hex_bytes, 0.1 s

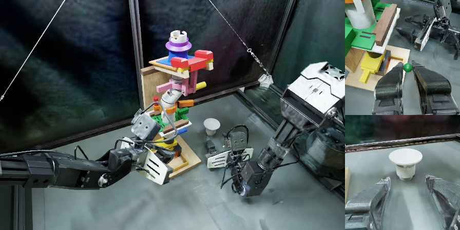R 157 604 551, -26 8 96, 97 0 26, 53. L -3 497 397, 64 45 62, 72 -9 -69, 12. Camera 633, 1 67 74, 100 -1 0

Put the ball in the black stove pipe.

8008008008008008003888358087F37F17EE800E24
